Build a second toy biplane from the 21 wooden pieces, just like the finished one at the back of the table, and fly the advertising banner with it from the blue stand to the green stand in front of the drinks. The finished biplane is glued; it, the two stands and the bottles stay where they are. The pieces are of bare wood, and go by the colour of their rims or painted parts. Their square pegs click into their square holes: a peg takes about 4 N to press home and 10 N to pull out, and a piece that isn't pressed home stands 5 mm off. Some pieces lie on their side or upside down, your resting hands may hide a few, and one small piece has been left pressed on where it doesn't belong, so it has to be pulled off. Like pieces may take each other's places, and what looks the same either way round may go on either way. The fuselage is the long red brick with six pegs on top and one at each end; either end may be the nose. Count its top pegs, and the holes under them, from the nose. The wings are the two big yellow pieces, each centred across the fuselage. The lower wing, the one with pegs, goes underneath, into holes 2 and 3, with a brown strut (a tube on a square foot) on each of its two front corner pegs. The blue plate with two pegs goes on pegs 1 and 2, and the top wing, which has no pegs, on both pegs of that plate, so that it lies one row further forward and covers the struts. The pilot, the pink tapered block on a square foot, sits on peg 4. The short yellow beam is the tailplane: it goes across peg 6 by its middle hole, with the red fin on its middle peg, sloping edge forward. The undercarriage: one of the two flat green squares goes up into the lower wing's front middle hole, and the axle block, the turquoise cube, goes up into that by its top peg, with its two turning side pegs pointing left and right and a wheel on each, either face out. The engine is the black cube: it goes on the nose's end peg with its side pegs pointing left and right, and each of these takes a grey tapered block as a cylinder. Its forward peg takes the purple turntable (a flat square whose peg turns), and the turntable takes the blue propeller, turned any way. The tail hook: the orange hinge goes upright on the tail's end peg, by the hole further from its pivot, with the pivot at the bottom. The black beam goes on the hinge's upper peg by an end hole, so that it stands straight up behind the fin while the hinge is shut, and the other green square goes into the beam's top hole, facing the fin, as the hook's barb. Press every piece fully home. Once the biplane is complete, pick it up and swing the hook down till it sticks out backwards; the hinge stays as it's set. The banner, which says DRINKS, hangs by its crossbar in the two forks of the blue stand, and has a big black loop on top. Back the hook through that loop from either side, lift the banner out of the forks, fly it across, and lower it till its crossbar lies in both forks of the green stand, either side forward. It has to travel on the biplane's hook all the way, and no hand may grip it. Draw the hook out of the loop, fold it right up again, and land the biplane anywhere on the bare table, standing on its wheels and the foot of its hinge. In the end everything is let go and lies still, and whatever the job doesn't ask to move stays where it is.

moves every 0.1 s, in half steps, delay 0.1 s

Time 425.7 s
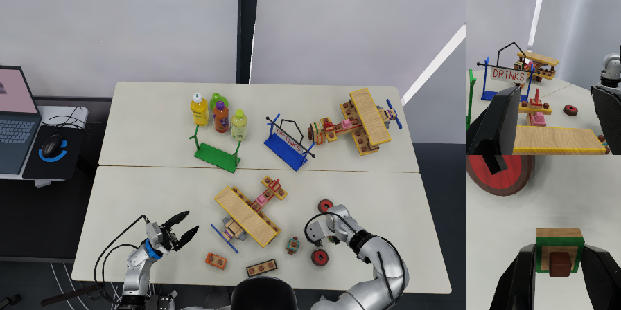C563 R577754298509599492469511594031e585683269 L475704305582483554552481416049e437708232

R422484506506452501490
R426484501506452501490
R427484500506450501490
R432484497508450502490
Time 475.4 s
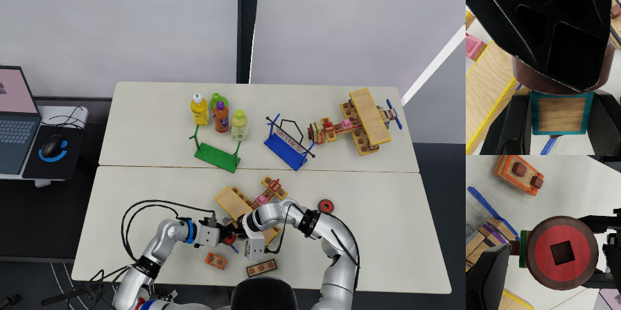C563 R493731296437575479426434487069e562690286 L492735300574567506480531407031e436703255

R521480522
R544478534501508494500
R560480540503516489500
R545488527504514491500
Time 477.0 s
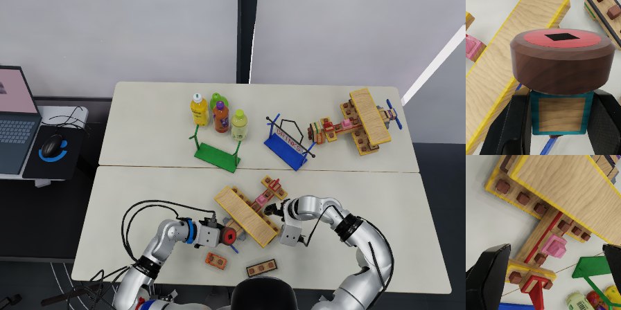C563 R532732313461591511409460514069e579682276 L492735300574567506480531407031e436703255

R568522519508522479500
R571524520508524479500
R565522518506522480500e514512484
R568526519508522479500e512514485
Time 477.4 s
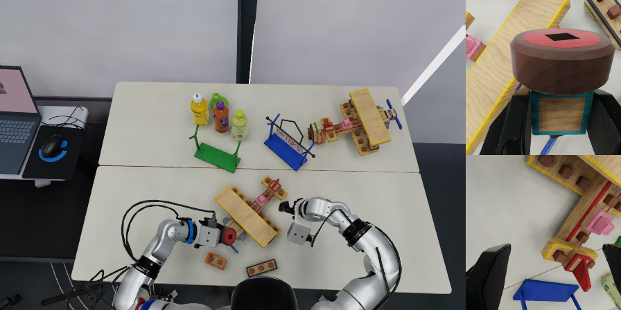C563 R545735316474595519408469525069e582682272 L492735300574567506480531407031e436703255

R571522524511524479500
R563514522512522481500
R565520521511524479500
R572526521510526478500
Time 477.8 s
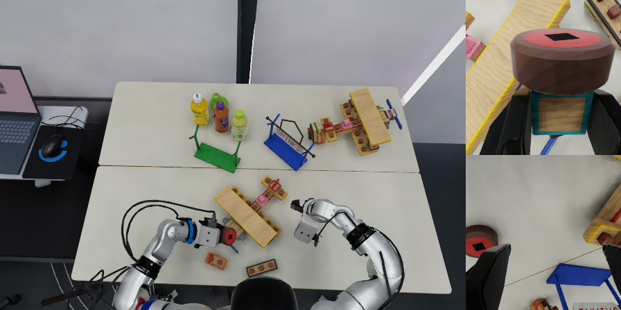C563 R554739319485596526409477534069e584683270 L492735300574567506480531407031e436703255

R559524515507522481500
R562524516508524479500
R567528517509526476500
R556524515506522480500
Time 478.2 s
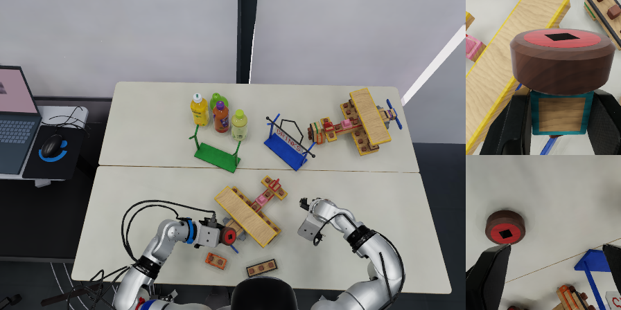C563 R565743322501595532413485546069e585685269 L492735300574567506480531407031e436703255

R548522513506520480500
R544522510507520481500
R544524510506520480500
R536516508505516485500
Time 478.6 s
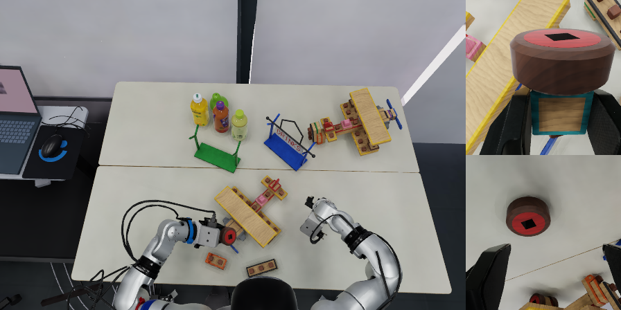C563 R572746324512593535417490555069e584687270 L492735300574567506480531407031e436703255

R528516507504512488500
R525516506503512489500
R520516506503510489500
R519514505503508489500
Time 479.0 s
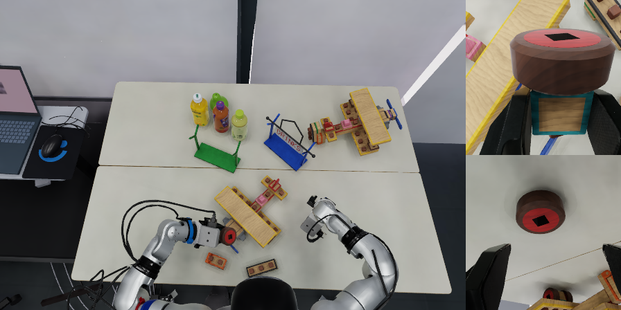C563 R576749325521591536421494561069e583690271 L492735300574567506480531407031e436703255

R523516502503508489500
R520516502501508490500
R518512503501506490500
R514508503500504493500
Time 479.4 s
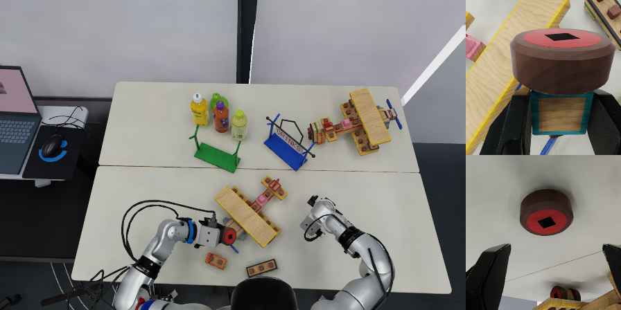C563 R578751326526590536424496565069e582691271 L492735300574567506480531407031e436703255

R512504500500502493500
R509502499
R509502499
R509502499
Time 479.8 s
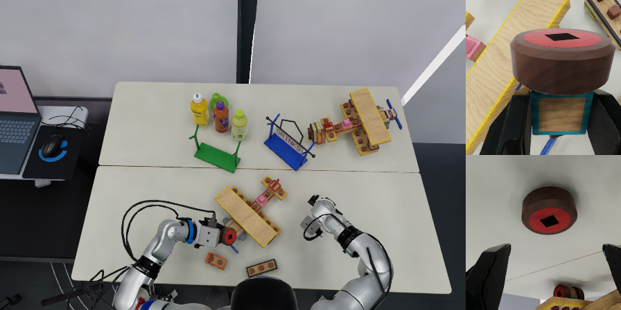C563 R579752326528589536425497566069e582692272 L492735300574567506480531407031e436703255

R506502499
R504502500
hold
hold
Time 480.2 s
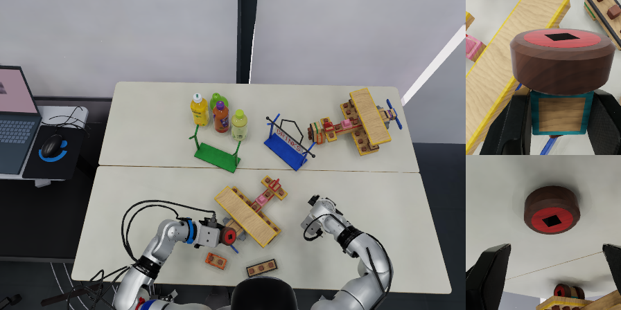C563 R580752326529589536425498566069e581692272 L492735300574567506480531407031e436703255

hold
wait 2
R504514502
R506528506
R510536508
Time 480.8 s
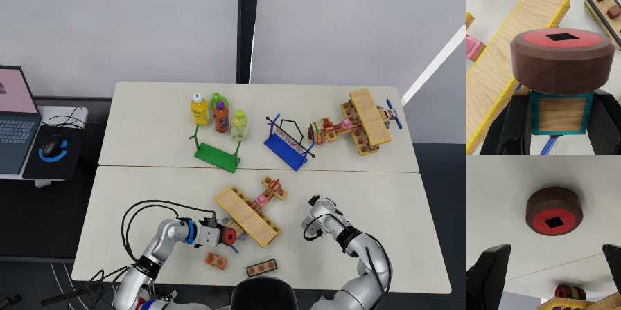C563 R580753326530589535425499566069e581693272 L492735300574567506480531407031e436703255

R510532508
R511526507
R508516505
R507514503
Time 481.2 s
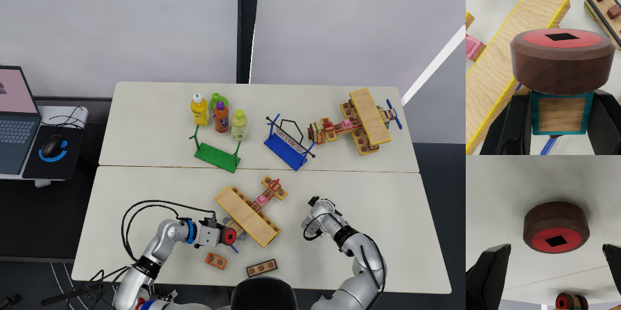C563 R582758327530589536425499566069e579695273 L492735300574567506480531407031e436703255

R504514502499500503500
R504518502
R505518504
R504518502
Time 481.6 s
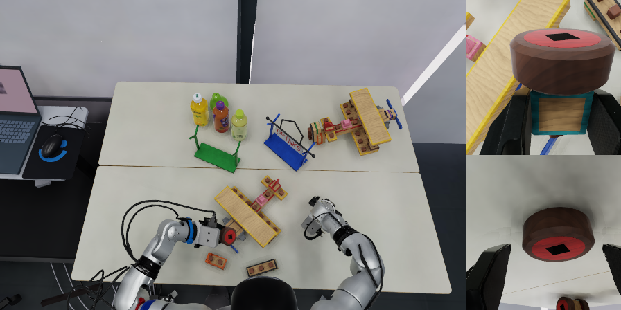C563 R582760328529589536425498566069e578696273 L492735300574567506480531407031e436703255

R506512501
R504506500500500500467
R502502499500500500467
R500502500500500500480
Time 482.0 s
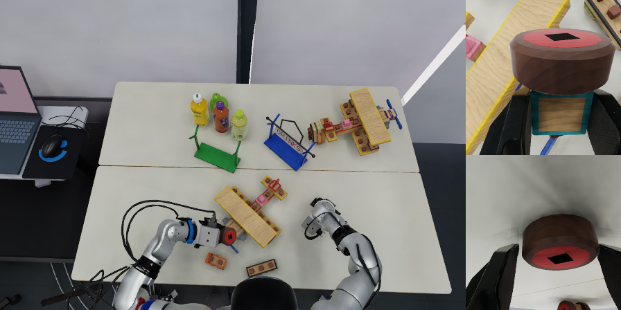C563 R583763328529589535425498566054e578697274 L492735300574567506480531407031e436703255

R500500500500500500486
R500502500500500500486
R500502500500500500486
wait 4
R499486498 L506496501509508506490
R496470498 L512492500518518510490
R491462501499496503490 L517490497527528516490
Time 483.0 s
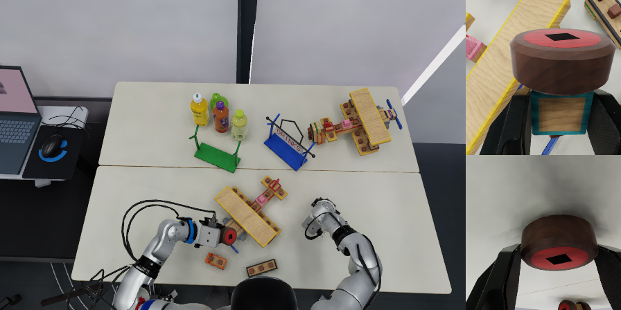C563 R583762328529589535425498566051e578697274 L492734300573568506477533408031e436703255

R484462505498494508490 L517494494528530518490
R478468502495490515490 L519494493529532520490
R474472500493488519490 L518496491529532520490
R467474499490484522490 L518496491530532519490
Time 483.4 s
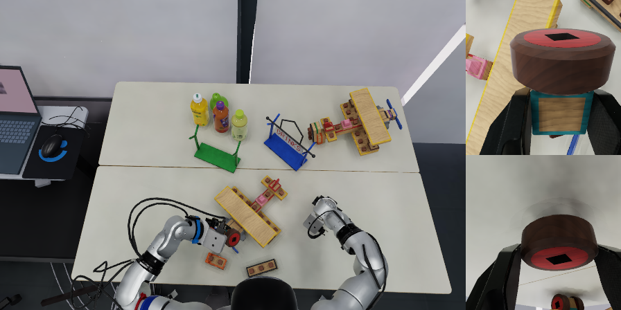C563 R582757328525590535422497563051e580693273 L495732300567574507458545421031e437702259

R461474501489482523490 L516498492530532519490
R457474499490482525490 L517498494529532517490
R457472496490482525490 L516498495529532520490
R450472495491482527490 L514498496529530520490
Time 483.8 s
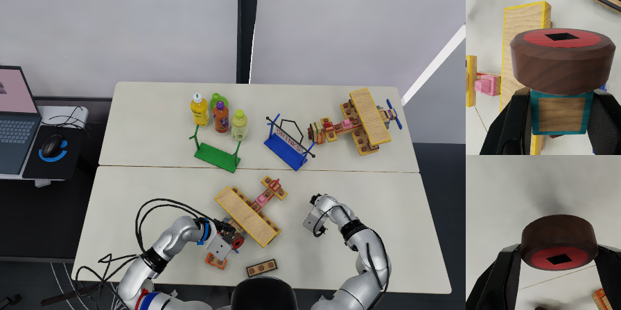C563 R575753328510595530417492554051e580690274 L497731300560580509440552439031e438701262

R446470496489482528490 L512498497529530520490
R443468495489482528490 L512500497530532519490
R437466494488480531490 L513500499530532519490
R434466492488478531490 L512500500530532519490
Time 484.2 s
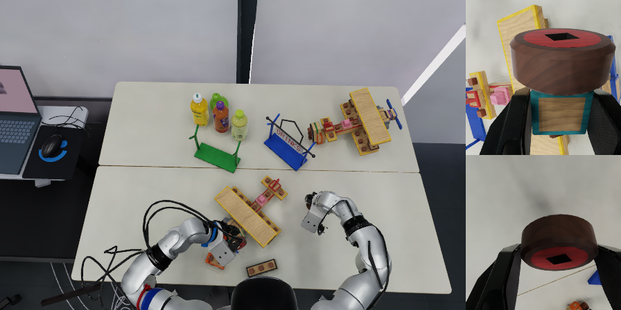C563 R566750327494597524413484546051e579688275 L500730300553584513425554461031e440701265

R433464490488478531490 L510498501529530520490
R427464489489480528490 L508500502529530520490e507482519
R427462489489480528490 L508500502529530520490e507480519
R426460487490480530490 L507502503530532519490
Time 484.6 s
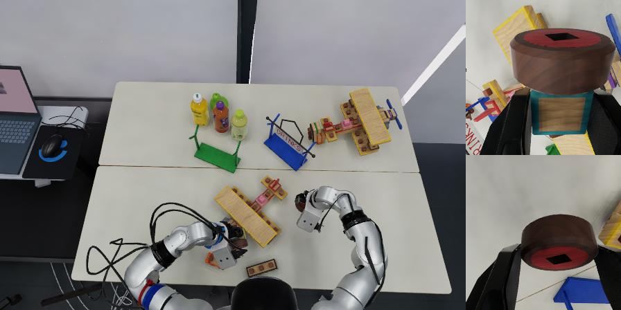C563 R555745324478596514411474536051e577686278 L501729301546587519414549486031e441699268

R423458486488480531490 L508502505529532517490
R422456485488480531490 L509500506529532517490
R420454484488480531490 L509500506530530519490
R424452483489480528490 L504500507530530519490
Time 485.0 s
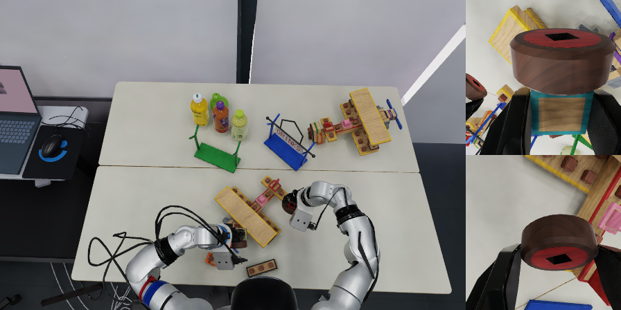C563 R542740322463593503411463528051e573686281 L503728302542587526409540511031e442697271

R421452483490480530490 L502500511531530521490e506484513
R421452483490480530490 L500500512531530521490e506482513
R424452479489482528490 L502502511530530519490
R424450479491482527490 L502504511528530518490
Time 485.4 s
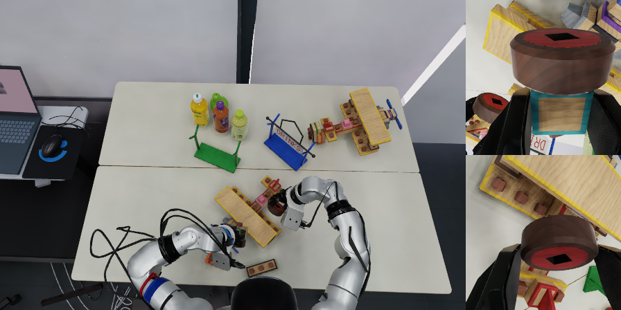C563 R529734318450586492414453520051e568686284 L503727304537586536409525534031e444695273

R428452479491484524490 L501500513529530517490
R448466485493488519490 L504500510521522511490
R457470487495492515490 L502500511518518510490
R459472487497496511490 L504498510518518510490
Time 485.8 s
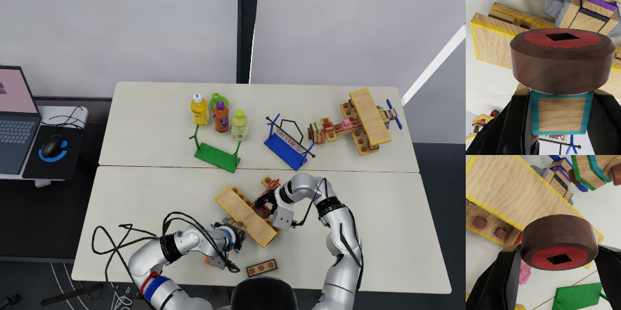C563 R519729314443580483418445516051e563685286 L503728305535583542414511550031e444694274

R457470487499496510490 L504498510518518510490
R462474488498496508490 L503500508514514508490
R470478490500498507490 L505500509510510505490
R472482489500498507490 L507498507509508504490
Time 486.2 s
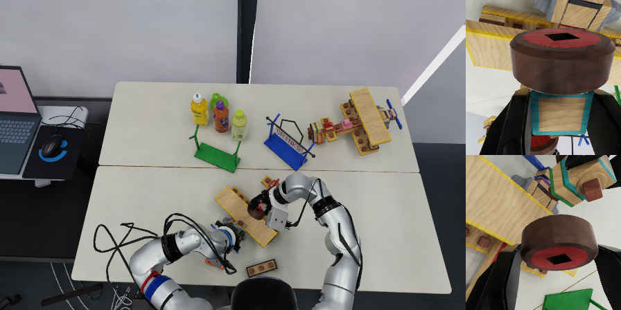C563 R514727313441579482419443516051e562685286 L503727306535582546418502557031e445694275

R475484490 L507498507508508502490
R479488492 L504498507507508503490
R479488492 L504498507507508503490
R480488494 L505496509508506502490
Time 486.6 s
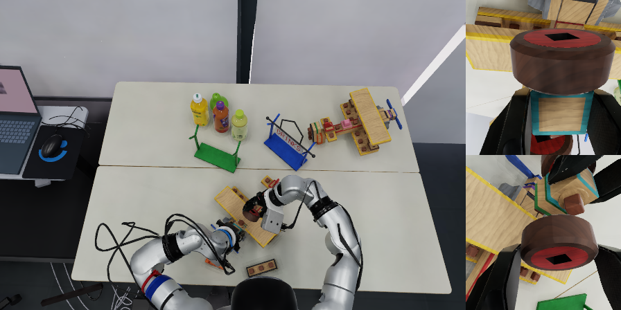C563 R510726311440578481420442515051e562684286 L503728307535581548421497562031e445695275

R482486494 L505498509507504500490
R488488496 L506498506
R491488496 L507498503
R494490499 L506498501
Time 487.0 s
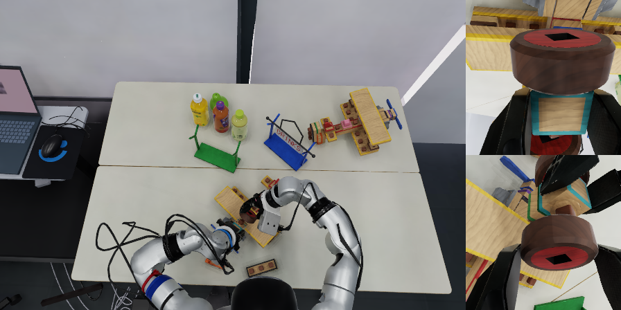C563 R508725310440578481420442515051e562684286 L503728307535580550423495563031e446695275

R496490500 L505498504
R496490500 L502498503
R496490500
R496490500
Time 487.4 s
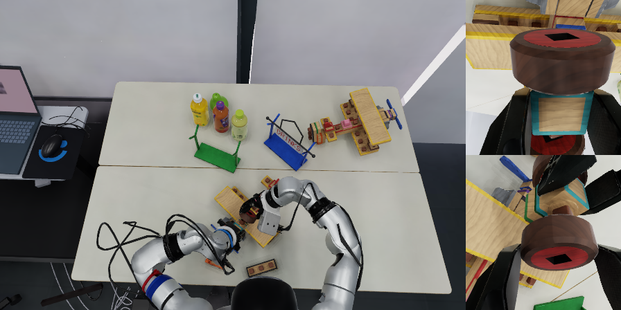C563 R508725310440578481420442515051e563684286 L504727307536579550423495564031e446695276

R496492500
R496494500
R497496499
R497496499
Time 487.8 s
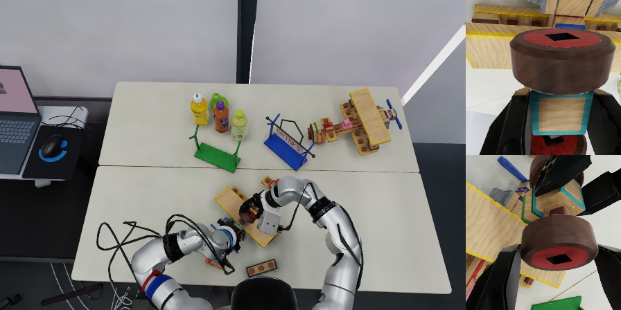C563 R507725310439577481420441515051e562684286 L504727308536579550423495564031e446695276

hold
hold
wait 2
R498504497498504497490
R494506494497506495490
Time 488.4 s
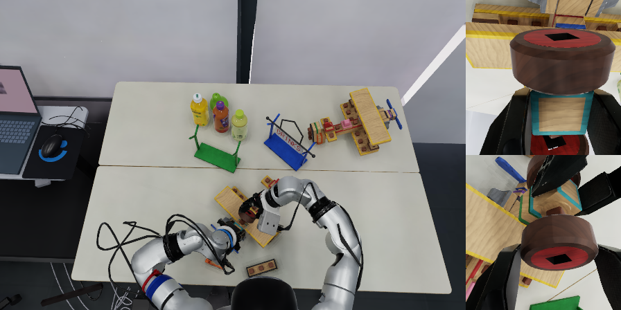C563 R507724310439577481421441515051e562683286 L504727308536579550423495564031e446695276

R494506494497504495490
R498508497
R499506498
R500506496
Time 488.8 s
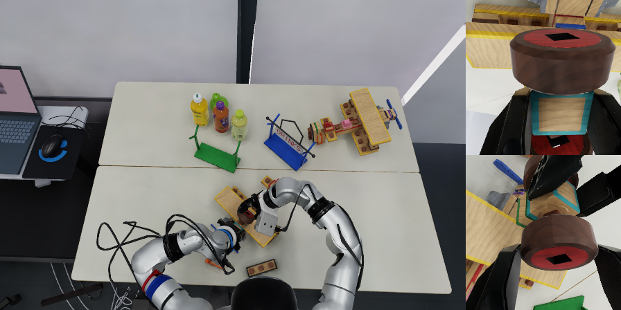C563 R506724309440578481420442518051e563683286 L504727308536579550423495564031e446695276

R501506497
R501506497
R503506501
R503506501
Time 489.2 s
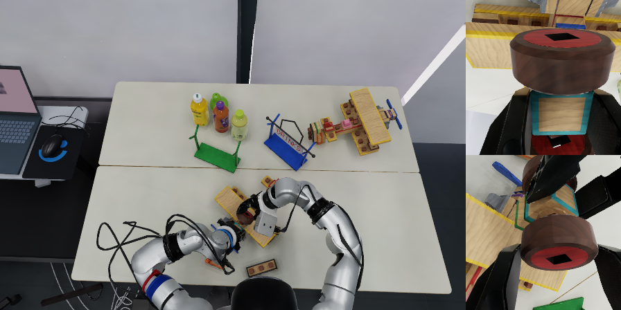C563 R506724309440577481420442518051e563683286 L504727308536579550423495564031e446695276

R503506501
R502504499
hold
hold
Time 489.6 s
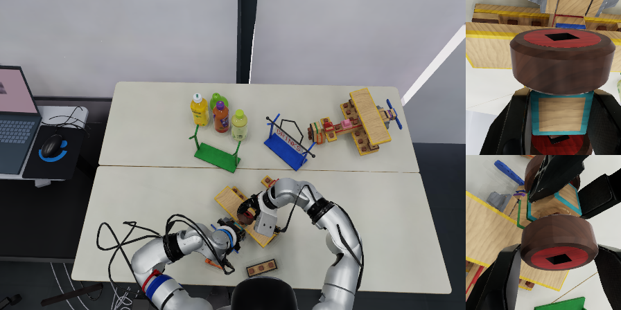C563 R506725309440578481420443518051e563683286 L504727308536579550423495564031e446695276

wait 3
R500502500
hold
R499502498
hold
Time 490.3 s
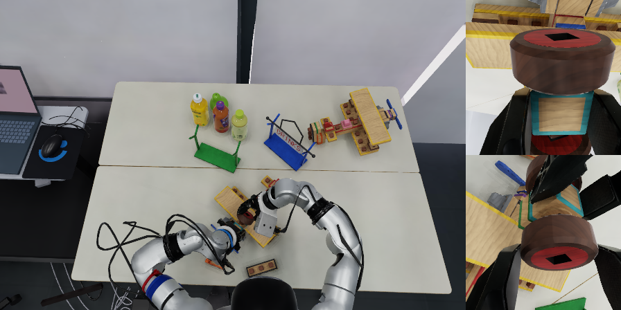C563 R506725309440578481420443518051e563683286 L504727308536579550423495564031e446695276

R499502498
R499502498
hold
R498502497
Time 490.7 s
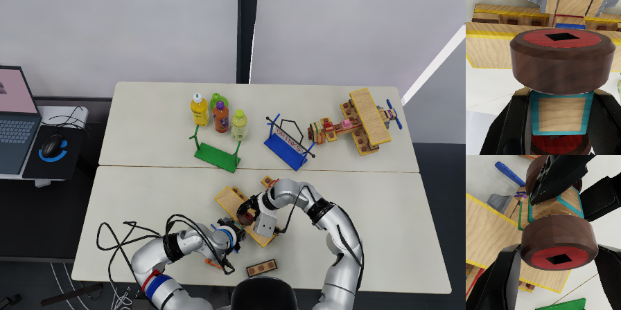C563 R506725309440578481420443518051e563684286 L504727308536579550423495564031e446695276

hold
R499502498
R499504498
hold
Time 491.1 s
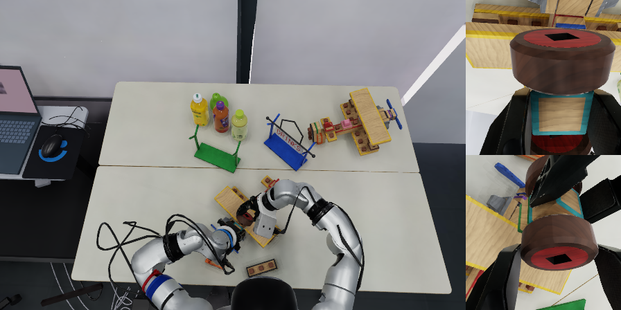C563 R505726308440578481420443518051e563684286 L504727308536579550423495564031e446695276

hold
hold
hold
R497504495 L501498502
R495508491 L502496503
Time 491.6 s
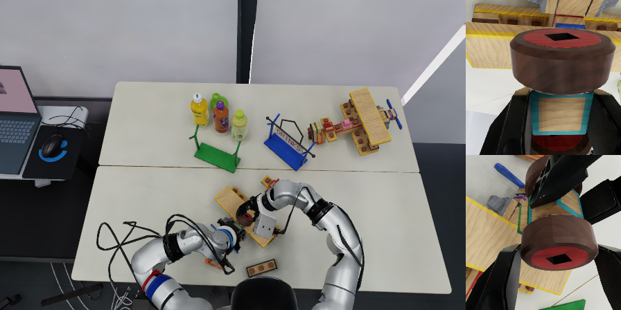C563 R505726308440578481420443518051e563684286 L504727308536579550423495564031e446695276

R493508488499498498490 L503492505502500499490
R492510486497494499490 L504490507503498498490
R491512482497492499490 L505486509505498497490
R492512484497494499490 L505488509505498497490
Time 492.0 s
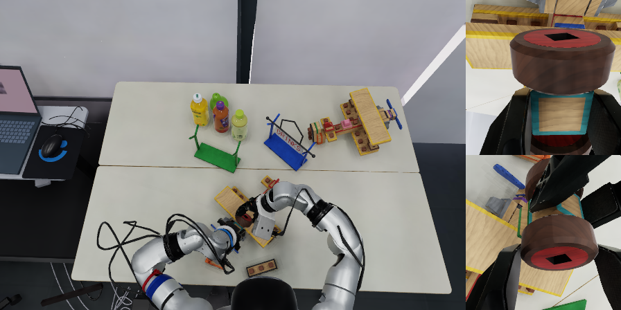C563 R505727307440578482420443518051e563684286 L504727308536579550423494564031e446695276

R493510485 L504488507
R493510485 L504488507
R493508485497494499490 L504488507
R494508487497494499490 L504488507504498495490
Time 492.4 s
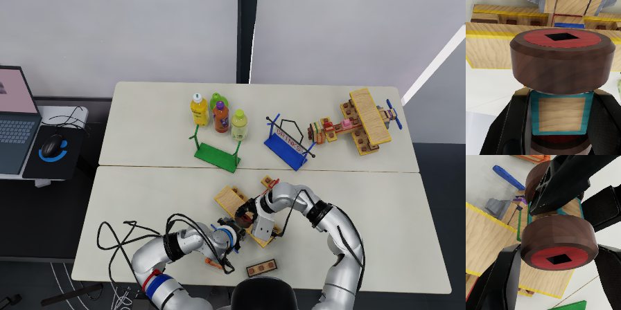C563 R504727307440578482420443518051e564684286 L504727308536579550423494564031e446695276

R494508487497494499490 L504488507504498495490
R494508487497494499490 L503488508505496497490
R494508487497494499490 L503488508
R495508489497494499490 L504490507
R497508488497494499490 L506490506
R497510488497494499490 L506490506
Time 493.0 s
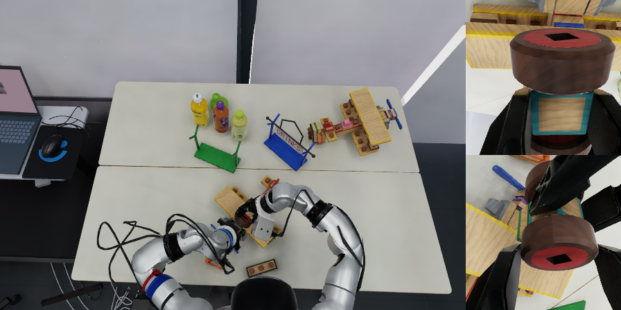C563 R504727307440578482420443518051e564684286 L504727308535579550423494564031e446695276

R495510489497496499490 L506490506
R495510489497496499490 L506490506
R494510483 L506490506
R491510475 L507488507
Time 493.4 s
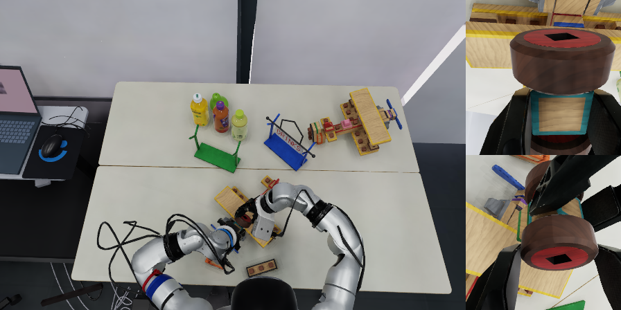C563 R504727307440578482420442518051e564684286 L504727308535579550423494564031e446695276

R491510475499494498490 L507488507
R490512476494490499490 L505488509504498495490
R490512476493488500490 L505486509504498495490
R491512477491488501490 L506486510506498494490
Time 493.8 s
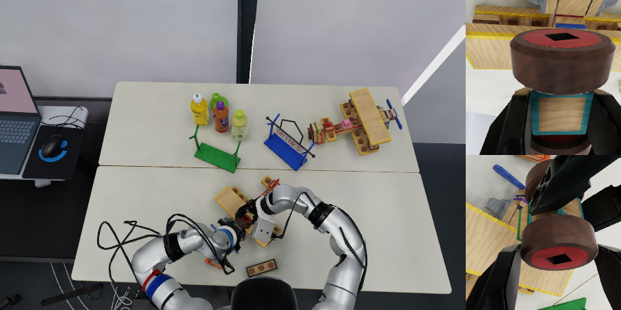C563 R504727307440578484420443518051e565684285 L504727307535579550424494564031e446695276

R491510477491490501490 L505484511506496494490
R491510477493490500490 L505484511506496494490
R491510477493490500490 L506486513507496496490
R490510476494490501490 L506486513507496496490
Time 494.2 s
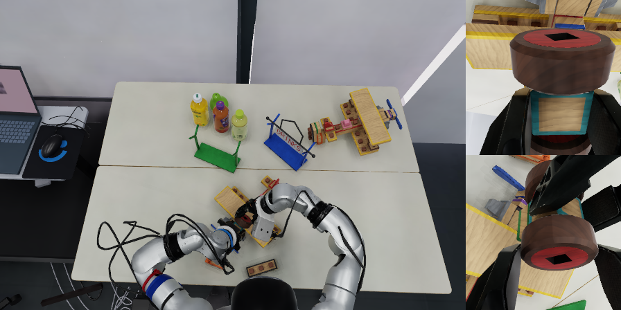C563 R504727307440578483420443518051e564684285 L504727308535579550423494564031e446695276

R490510476494490501490 L503486512507496496490
R491510477496490500490 L505486511506496494490
R491512477494490499490 L506486513506496494490
R494508483496492500490 L504490510503496498490
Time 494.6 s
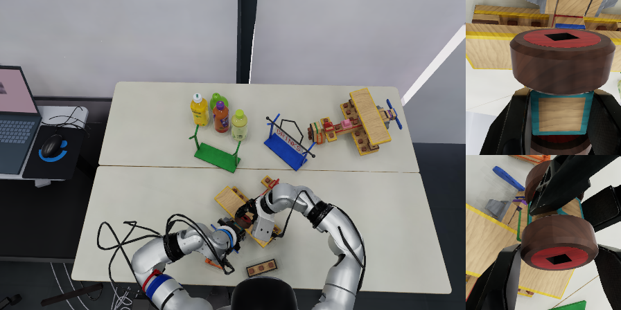C563 R504727307440578482420443518051e564684285 L504727307536579550423494564031e446695276

R494506487497494499490 L501494506502498499490
R497502492498496501490 L501500502500500500490
R497502492
R496502493 L502500499
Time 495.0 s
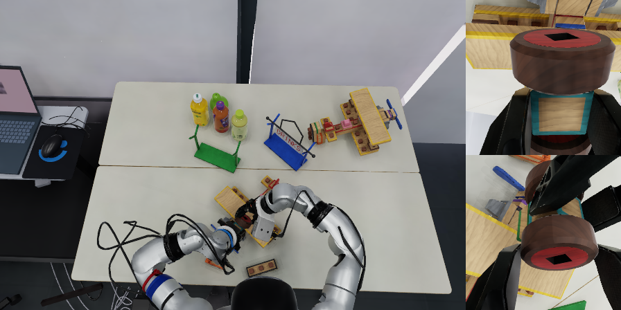C563 R504727307440578482420443518051e564684285 L504727307536579550423494564031e446695276

R497500495 L502500499
R497500495 L500500500
R497498495
R498498497
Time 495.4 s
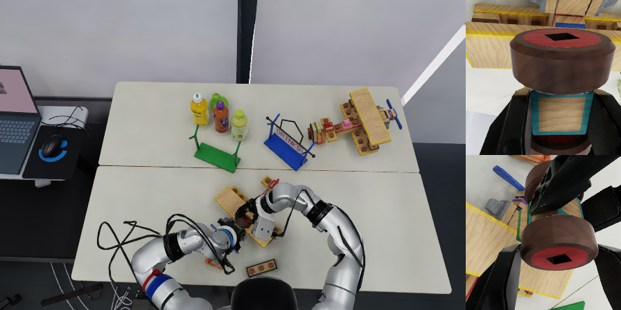C563 R504727307440578482420442517051e564684286 L504727308536579550423495564031e446695276

R498496497
R499496498
R499494498
R499494498
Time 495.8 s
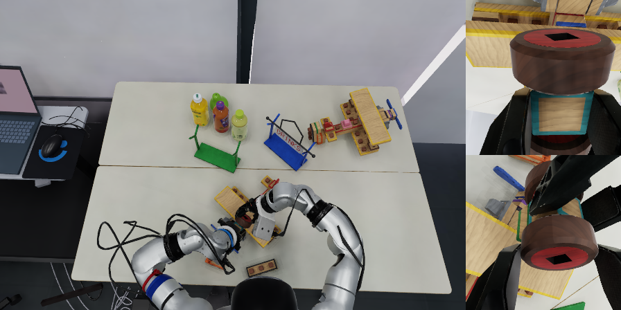C563 R505727307440578481420442517051e563684286 L504727308536579550423495564031e446695276

R499494498
R500492500
R500492500
R501492502 L497504499
